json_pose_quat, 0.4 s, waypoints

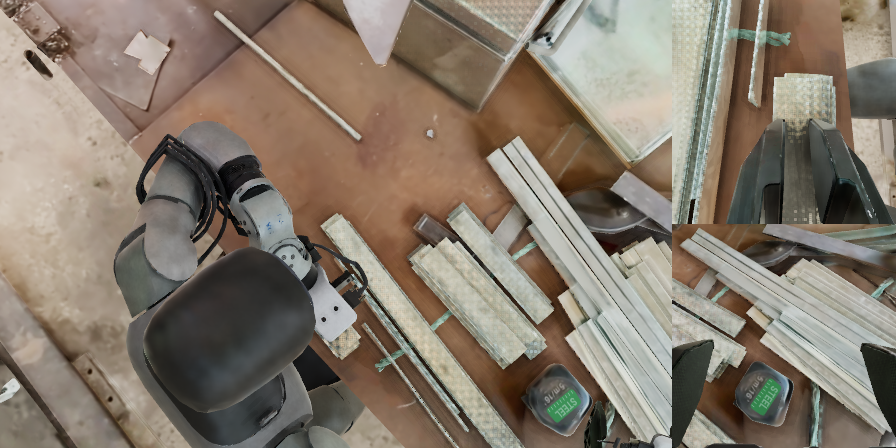R 310 -337 221, 67 43 -60, 51 -86 -4, 82. L 126 -33 49, 0 -65 -76, -100 0 0, 13. Camera 103 -61 1090, 11 13 -99, 77 -64 0
{"right": {"position": [0.310, -0.337, 0.221], "rotation": [0.137, -0.866, -0.229, -0.424], "gripper": 0.082}, "left": {"position": [0.126, -0.033, 0.049], "rotation": [0.247, 0.664, -0.662, 0.246], "gripper": 0.013}}

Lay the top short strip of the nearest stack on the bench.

{"left": {"position": [0.126, -0.034, 0.043], "rotation": [0.250, 0.663, -0.660, 0.250], "gripper": 0.012}}
